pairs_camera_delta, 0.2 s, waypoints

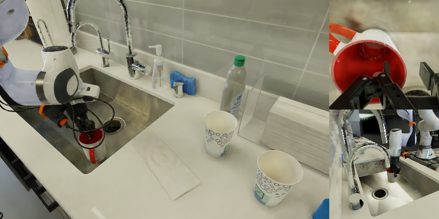R -301 92 832, 3 77 63, -77 -39 51, 42. Camera 500, -4 -78 -62

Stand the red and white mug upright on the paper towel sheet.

position x=+1 y=+0 z=+2 rotation rx=+0.1 ry=+0.0 rz=+0.1 grip=-1
